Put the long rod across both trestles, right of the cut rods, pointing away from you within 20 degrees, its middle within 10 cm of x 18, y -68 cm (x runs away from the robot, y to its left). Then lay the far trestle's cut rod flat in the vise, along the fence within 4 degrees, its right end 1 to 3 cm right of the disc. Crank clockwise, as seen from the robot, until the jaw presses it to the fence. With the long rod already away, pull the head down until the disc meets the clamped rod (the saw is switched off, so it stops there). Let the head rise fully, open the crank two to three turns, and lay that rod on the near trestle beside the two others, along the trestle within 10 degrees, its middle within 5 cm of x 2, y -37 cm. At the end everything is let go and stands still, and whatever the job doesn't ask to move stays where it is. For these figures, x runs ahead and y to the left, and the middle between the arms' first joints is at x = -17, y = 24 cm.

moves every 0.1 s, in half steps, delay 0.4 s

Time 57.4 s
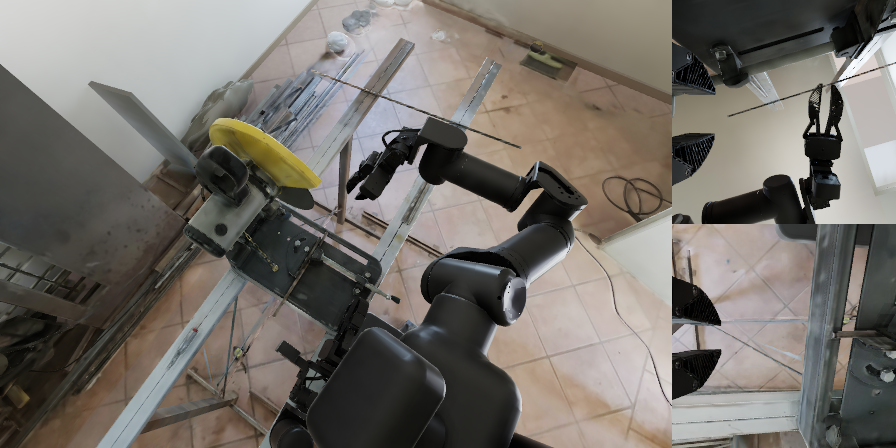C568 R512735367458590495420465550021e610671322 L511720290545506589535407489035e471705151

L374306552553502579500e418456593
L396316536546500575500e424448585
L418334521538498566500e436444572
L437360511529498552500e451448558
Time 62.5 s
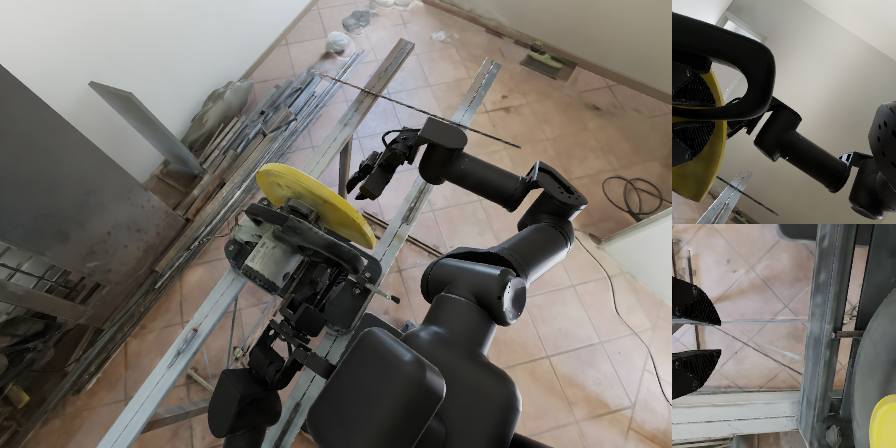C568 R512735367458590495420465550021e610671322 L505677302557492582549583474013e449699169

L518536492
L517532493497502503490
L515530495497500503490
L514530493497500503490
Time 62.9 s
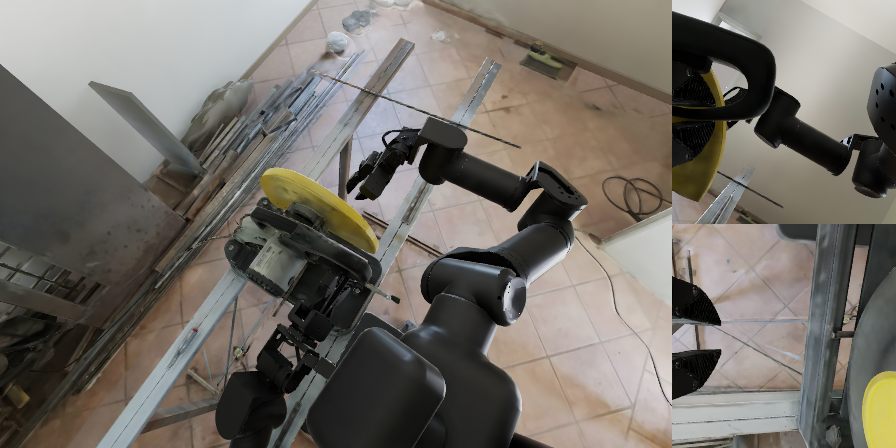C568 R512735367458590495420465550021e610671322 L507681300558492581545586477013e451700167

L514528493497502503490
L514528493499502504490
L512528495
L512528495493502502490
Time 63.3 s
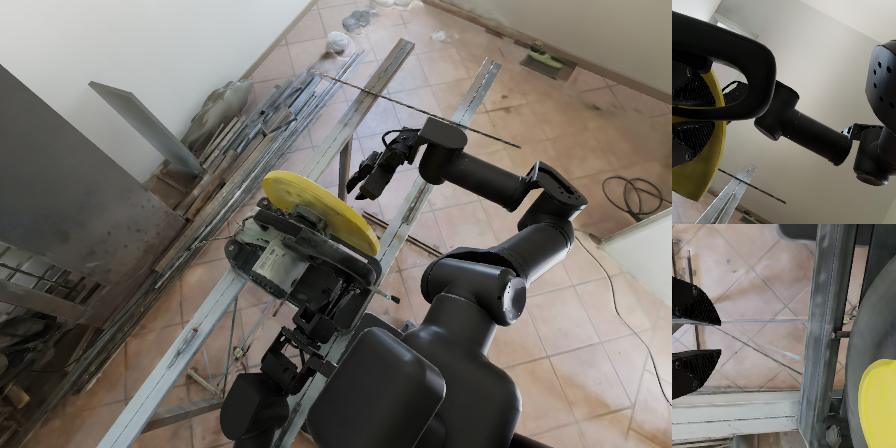C568 R512735367458590495420465550021e610671322 L510685299558492581542588479013e452700166

L512526495493502502490
L512526495493504502490
L512526495493504502490
L512528495493504502490
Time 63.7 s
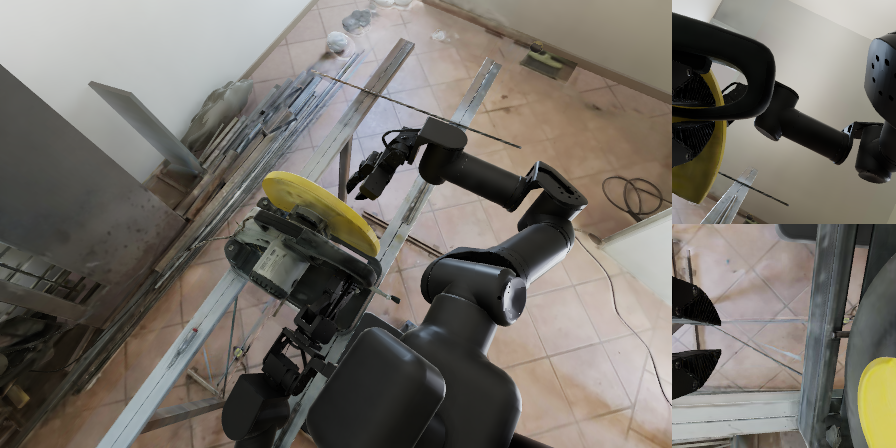C568 R512735367458590495420465550021e610671322 L510685299557491582541589482012e452701166

L512526495493502502490
L512526495493502502490
L512526495493504502490
L512526495493504502490
L512526495493504502490
L512526495493504502490
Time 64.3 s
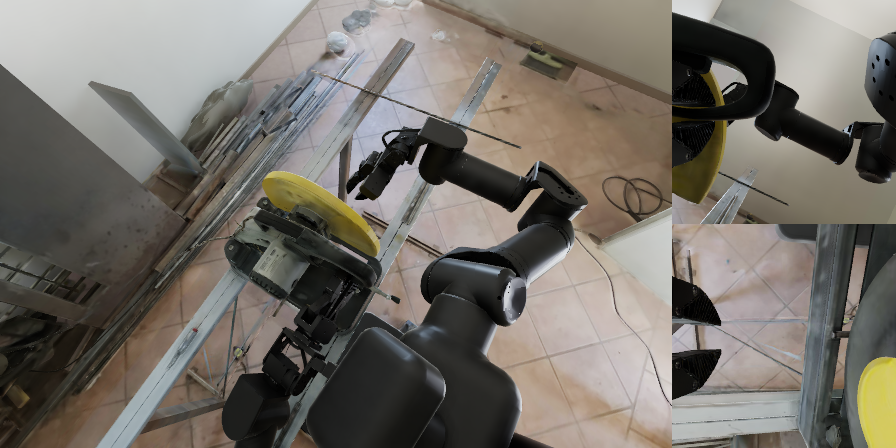C568 R512735367458590495420465550021e610671322 L510686299557491582541589482012e452701166

L512526495493502502490
L512526495493502502490
L491484508487504488490
L469442520479504476490
L447412533483500474487
L437404538486500477487
L436416539486500477487
L433422539486500477490
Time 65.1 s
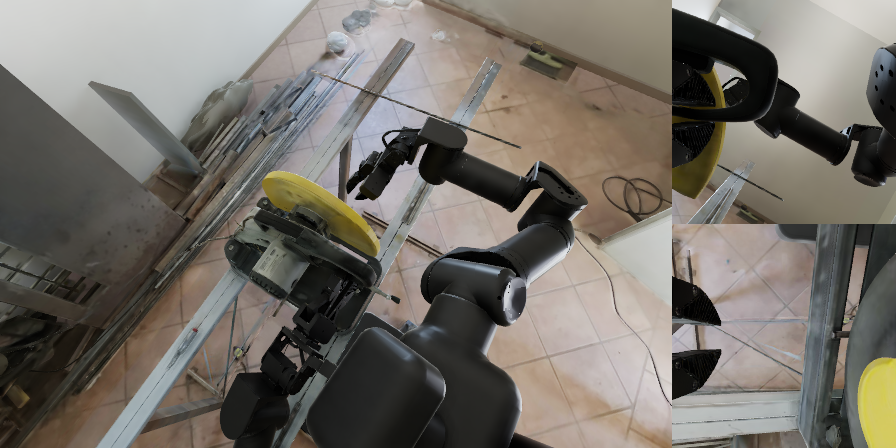C568 R512735367458590495420465550021e610671322 L510685299558493581544587476014e452700166

L429426544484500475490
L425430546484500475490
L419436549484500475490
L418440550484500475490
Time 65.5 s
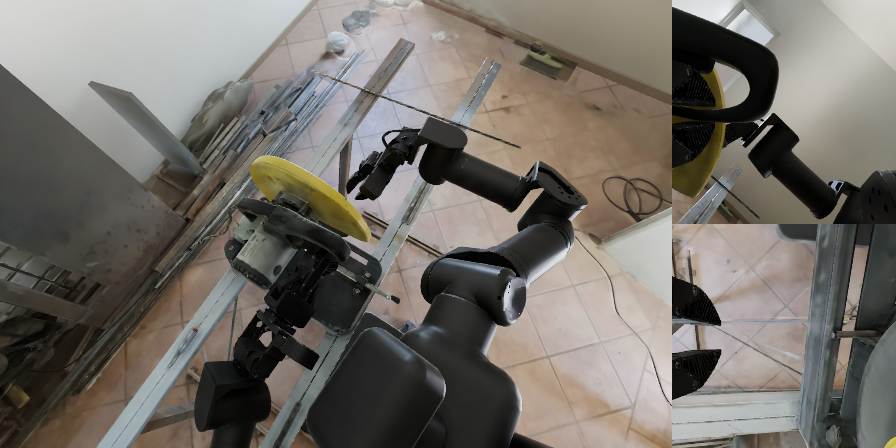C568 R512735367458590495420465550021e610671322 L496666307558492581561570464014e446698175

L428454545486498480490
L436464539488498484490
L443470535489500485490
L464484522494500492490
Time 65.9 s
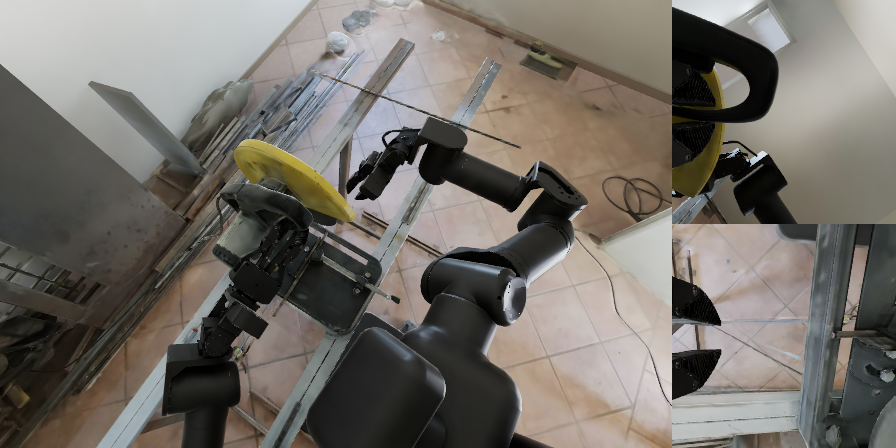C568 R512735367458590495420465550021e610671322 L481652316557491582572553455014e441694186

L464486522492500491490
L454484528489502485490
L439478539489500482490
L463488523494500489490
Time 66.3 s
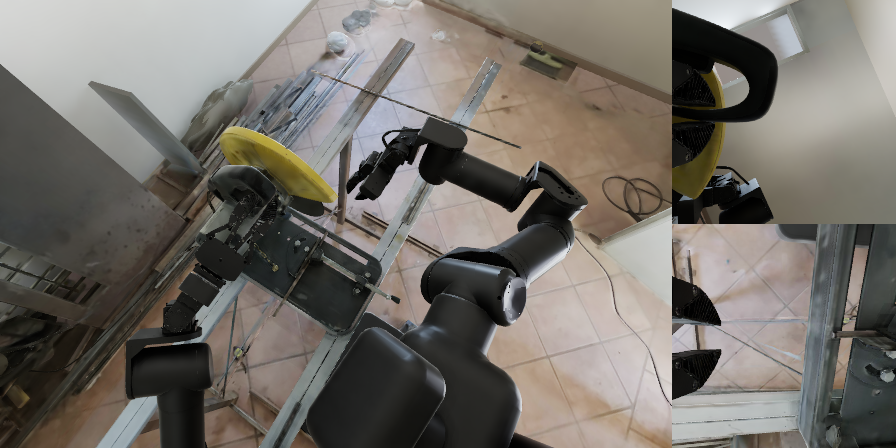C568 R512735367458590495420465550021e610671322 L469644324555490583578540452013e438689195

L488496508497500497523e490486502
L500500500499500499524e491490495
L500502500500500500520
L501500499501500501508
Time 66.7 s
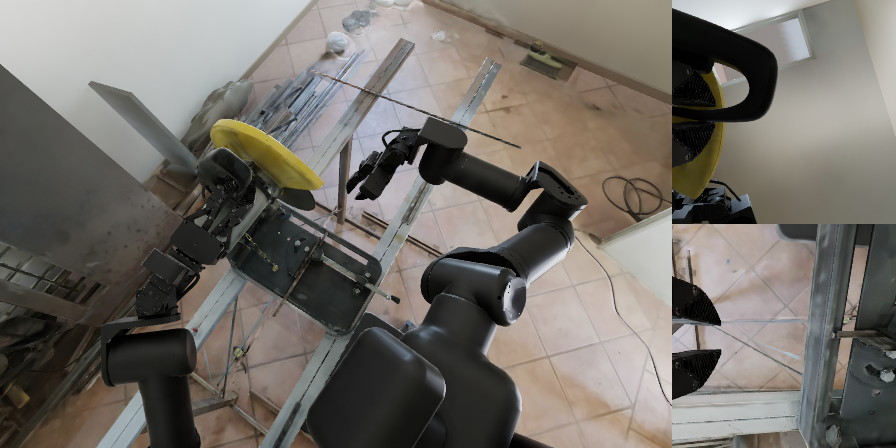C568 R512735367458590495420465550021e610671322 L460641329555490583581529450013e437685200

hold
hold
hold
hold
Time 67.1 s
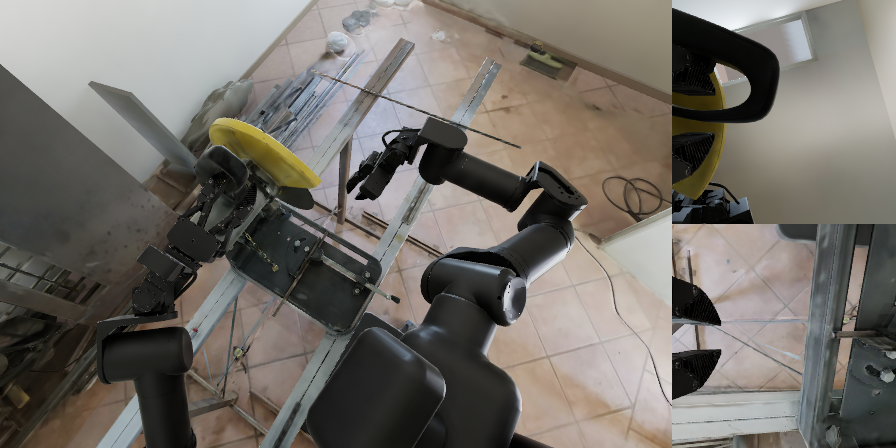C568 R512735367458590495420465550021e610671322 L459641330555491583582527449034e436683200

L487502478
L478504462
L474504461
L487502478
L495502482
L500500476
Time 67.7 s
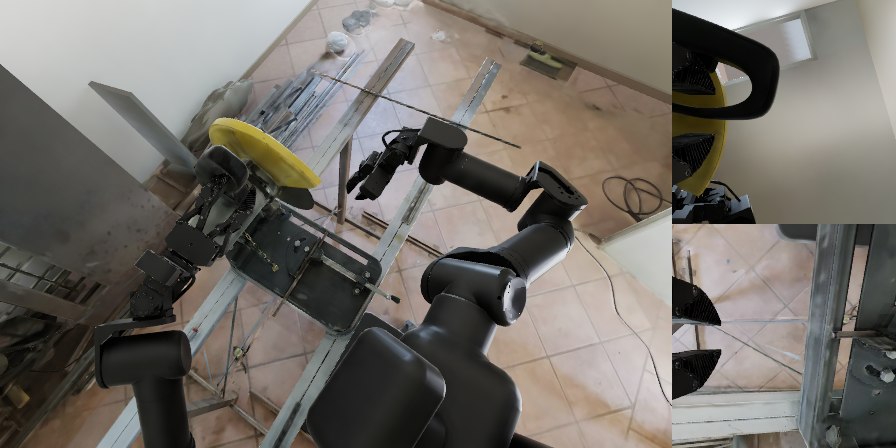C568 R512735367458590495420465550021e610671322 L458641327555491583582528449035e435684198

L497500476
L499500480
L500502484
L500502484
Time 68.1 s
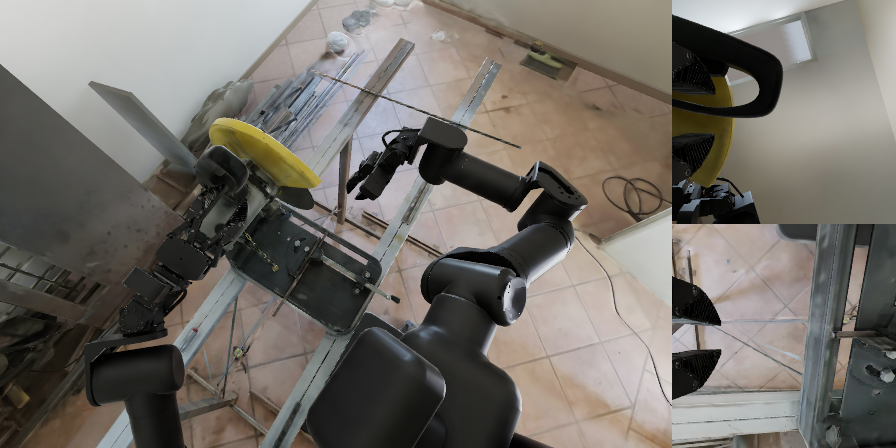C568 R512735367458590495420465550021e610671322 L455642322555490583582528450035e435685193

L500502484
L498502485
L498502490
L498500496
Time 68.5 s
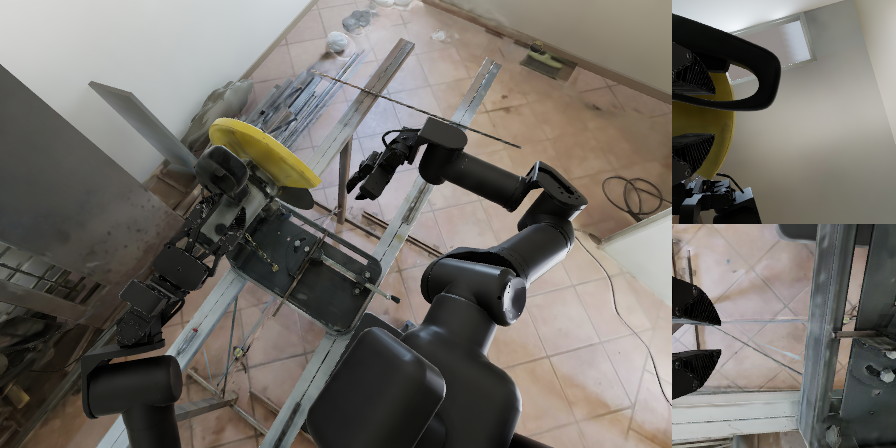C568 R512735367458590495420465550021e610671322 L455642318555490583582528450035e435685189

hold
hold
hold
L503510500498500496500e503504497
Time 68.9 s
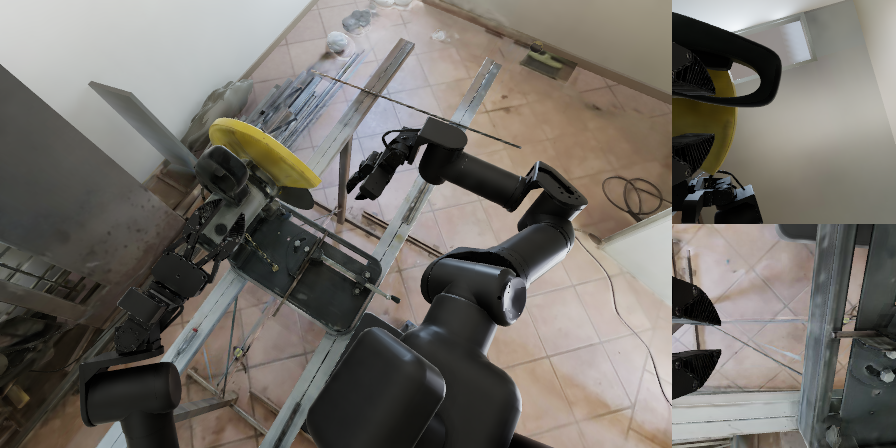C568 R512735367458590495420465550021e610671322 L455642316554490583582528450035e435686187

L510536501492500485500e512516487
L521576500484500470500e524534473
L535616496476498455500e540548458
L550648491468496442500e555558444
L571672480462496434500e567560434
L594688466455498428500e578556424
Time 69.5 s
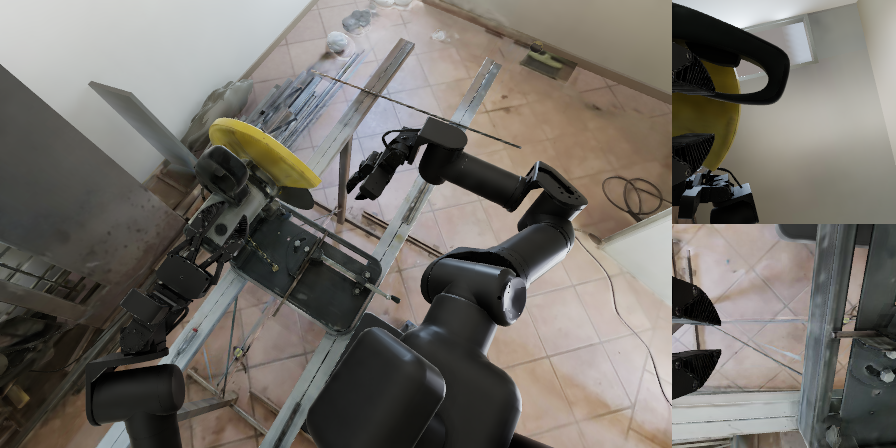C568 R512735367458590495420465550021e610671322 L456646316554489584584520449035e437688185

L616696450447498424500e586548418
L639690433440498423500e591538415
L662676417439502424500e593526414
L677648403440504429500e590512417
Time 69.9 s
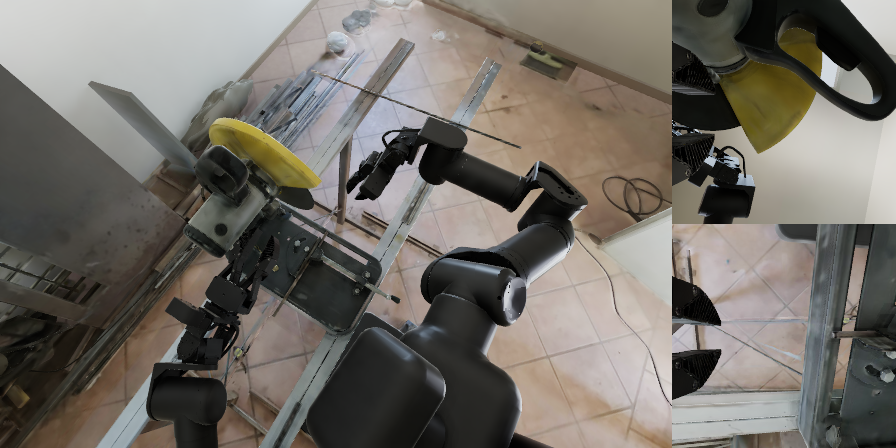C568 R512735367458590495420465550021e610671322 L464671314546487588585479452035e446697175

L678620396441506434500e582500423
L671586398448510441500e571492432
L649556407457510452500e559488445
L613532427467508465500e544488459
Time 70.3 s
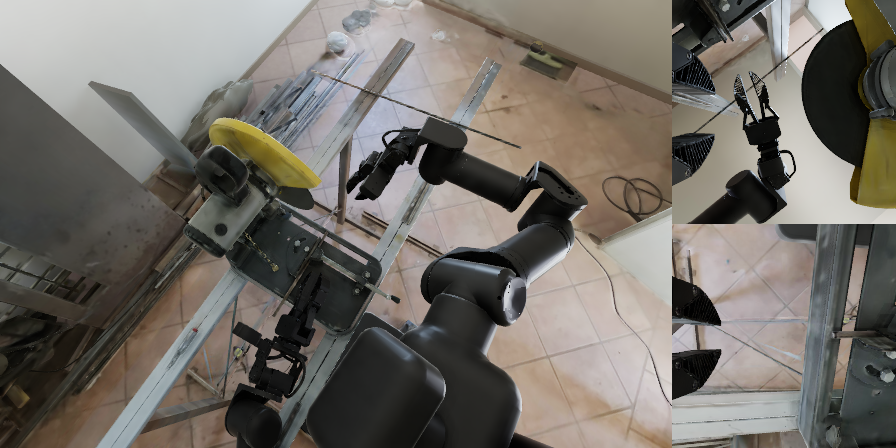C568 R512735367458590495420465550021e610671322 L495713299541503591552417479035e465705157

L570514455482506478500e525492474
L527504481494502492500e509496490
L507502495
hold
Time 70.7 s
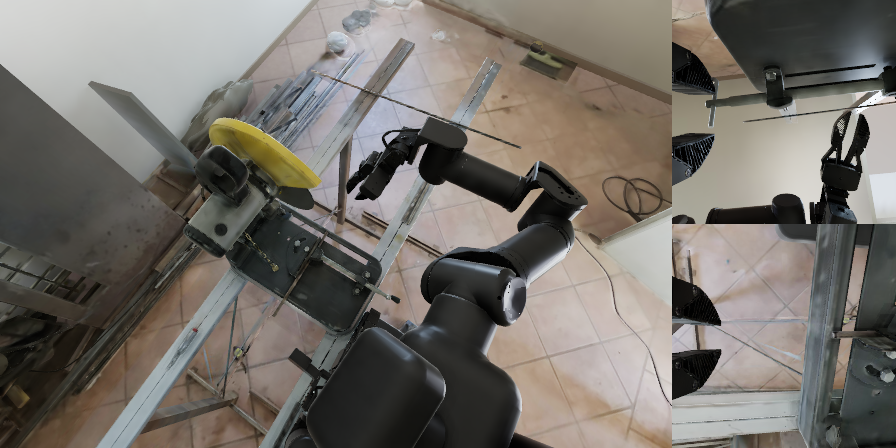C568 R512735367458590495420465550021e610671322 L526729280550517585516402510035e478704144

hold
hold
hold
hold
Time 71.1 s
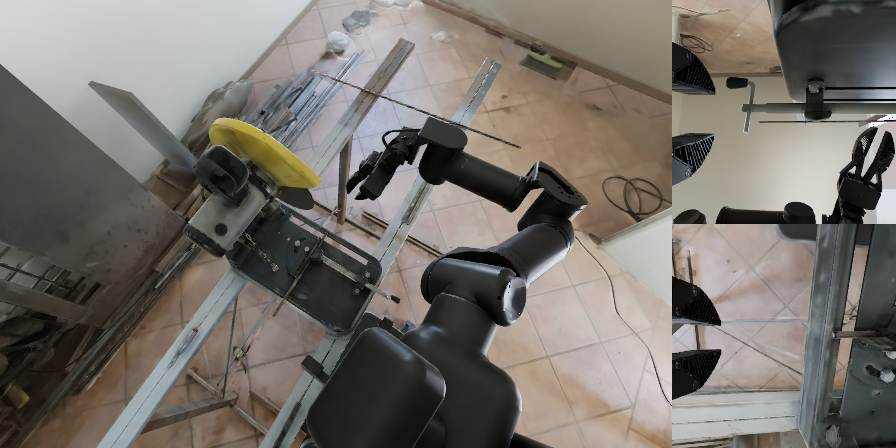C568 R512735367458590495420465550021e610671322 L532730275552518583510402515035e481704142

hold
L512520519493500505500
L528540538484500509500
L529538542485500508500
L529536542486500509489
L530542545484500512489
L528532541488500508491
L527528545495500503500
L531532552
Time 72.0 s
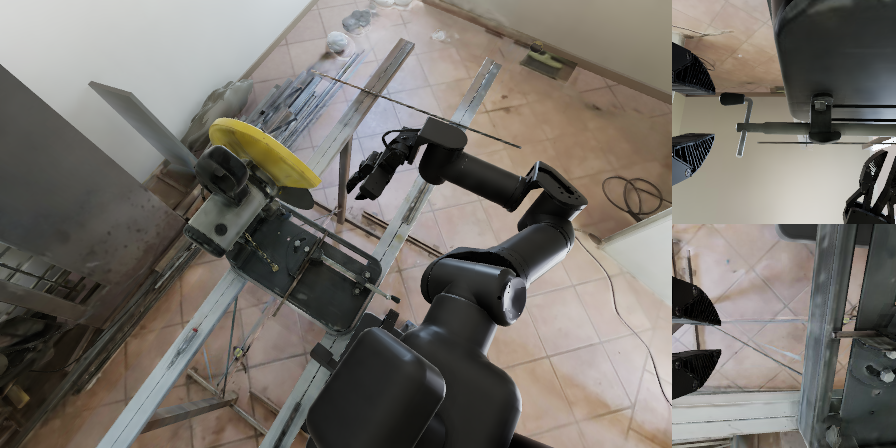C568 R512735367458590495420465550021e610671322 L538737282550530581515405525034e486708149

L530530551
L519516533501500499493
L511504521503500497493
L519490533510500495495
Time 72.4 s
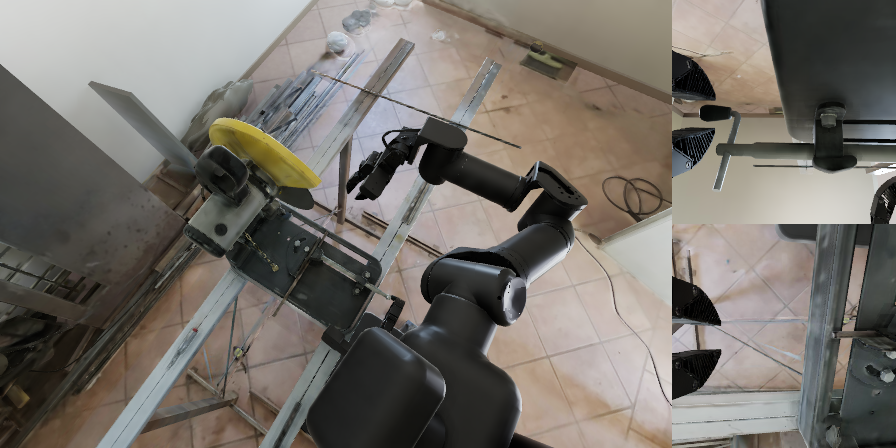C568 R512735367458590495420465550021e610671322 L544744291549538579520407532025e492713159

L528478549516500491500
L527456545519500488500
L519446533518500489500e493504526
L502432507521500489500e479500500
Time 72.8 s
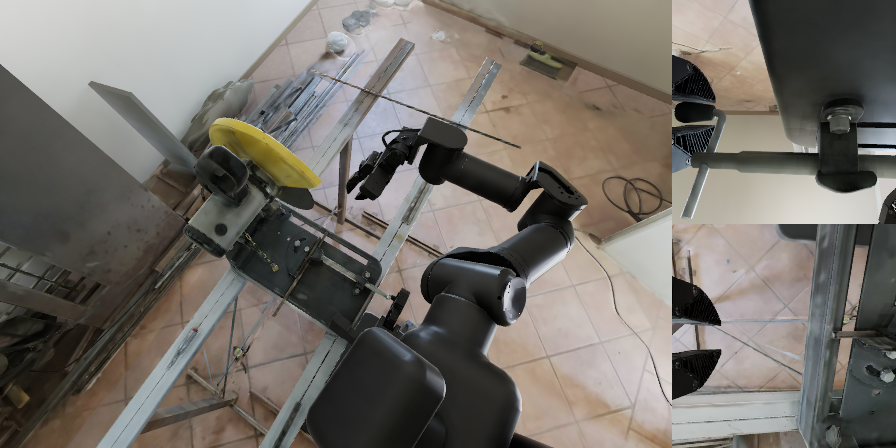C568 R512735367458590495420465550021e610671322 L548747298549535579519407530019e495715166

L491420484522502487500
L481438470518500489500
L477456469515500492500
L483480474507500495500
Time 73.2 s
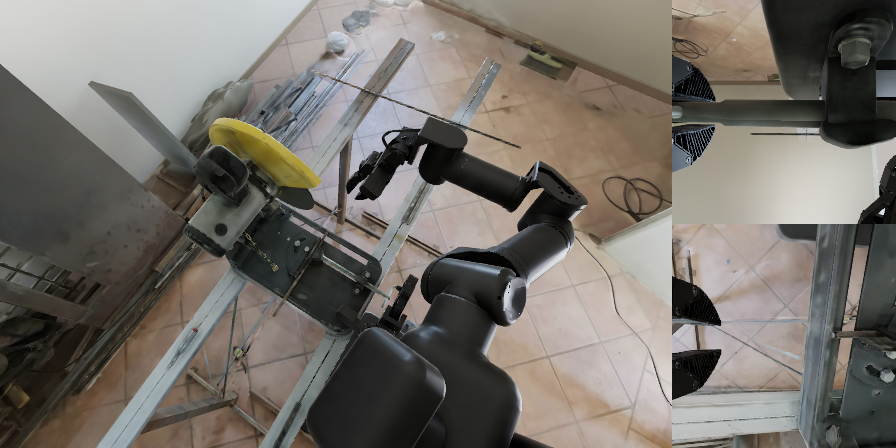C568 R512735367458590495420465550021e610671322 L553739305551523583511403520019e497716171

L489490485504500498500
L497510495
L500528503
L499526499
